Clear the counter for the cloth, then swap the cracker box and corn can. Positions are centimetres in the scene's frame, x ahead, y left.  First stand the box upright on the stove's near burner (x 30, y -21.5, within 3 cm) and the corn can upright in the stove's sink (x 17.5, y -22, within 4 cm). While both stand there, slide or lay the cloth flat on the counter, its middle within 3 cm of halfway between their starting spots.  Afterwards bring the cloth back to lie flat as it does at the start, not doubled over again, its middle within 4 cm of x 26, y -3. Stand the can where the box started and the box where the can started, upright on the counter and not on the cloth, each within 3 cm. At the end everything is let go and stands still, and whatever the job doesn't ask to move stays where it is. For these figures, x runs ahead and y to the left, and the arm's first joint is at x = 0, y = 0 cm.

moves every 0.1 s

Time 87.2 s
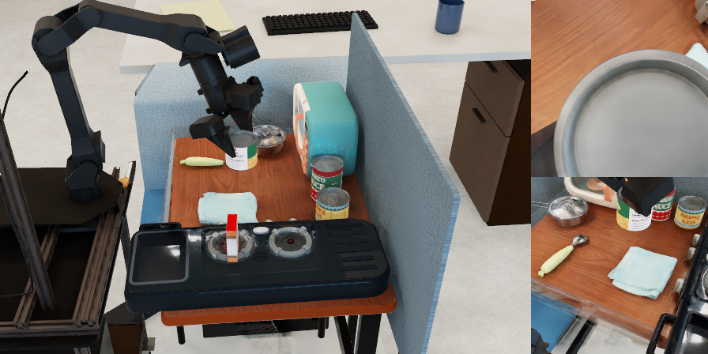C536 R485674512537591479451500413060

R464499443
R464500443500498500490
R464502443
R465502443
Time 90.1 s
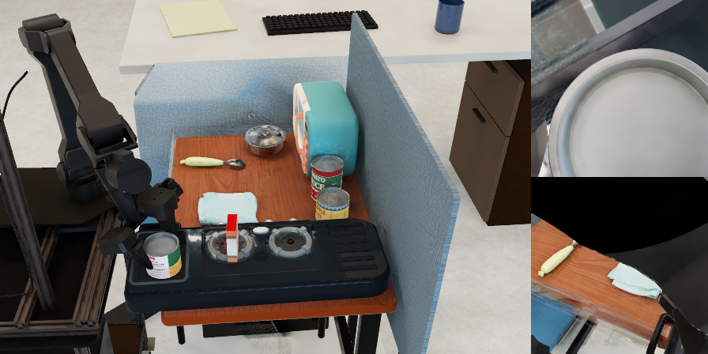C536 R452695460539591484458502409079

hold
R500490500
R500480500
R503464503500496501500
R504455507500492501500
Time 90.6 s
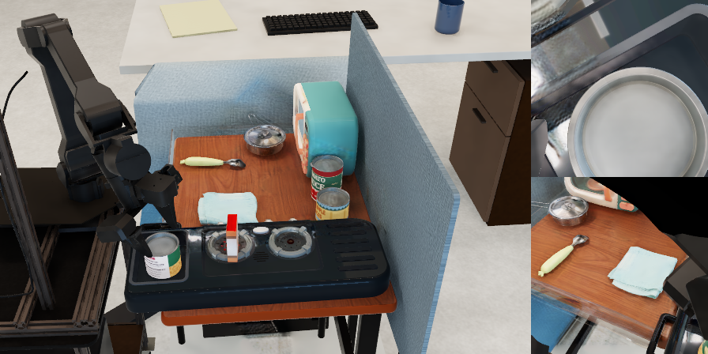C536 R453685460539591485460502408079

R514463526500487502476
R523477543500485502476
R529491554501485503489
R529498555501486503509
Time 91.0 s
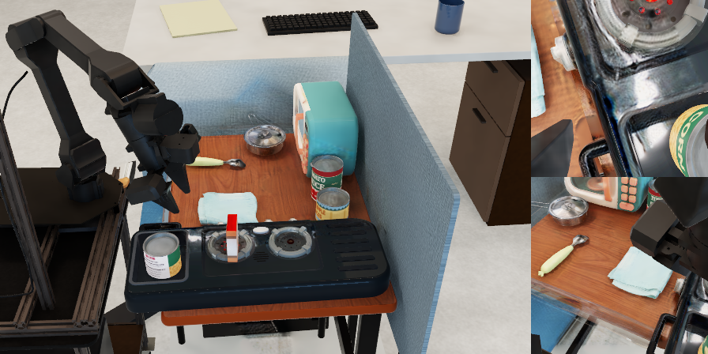C536 R462677477537593494480501402057

R529502555500486502500
R529502555500486502500
R526502549500488502500
R523501544500489502500
